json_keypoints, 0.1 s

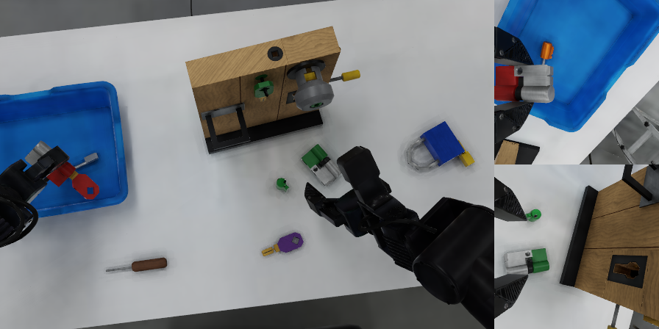R 430 -128 99, 54 27 -80, 44 -90 -1, 65. L 493 340 164, 47 -18 -86, 48 -77 42, 44. Camera 233 38 1178, 22 -2 -98, -11 -99 0
{"right": {"points": [365.0, -160.9, 194.4, 410.6, -89.7, 99.1, 448.4, -166.3, 98.3]}, "left": {"points": [436.4, 361.1, 267.9, 508.4, 315.1, 177.7, 477.5, 364.1, 150.8]}}

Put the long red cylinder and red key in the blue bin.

{"right": {"points": [380.7, -158.2, 188.1, 419.4, -93.0, 85.5, 460.1, -168.9, 88.9]}, "left": {"points": [443.3, 380.1, 264.4, 504.3, 360.9, 162.4, 493.6, 376.1, 155.1]}}
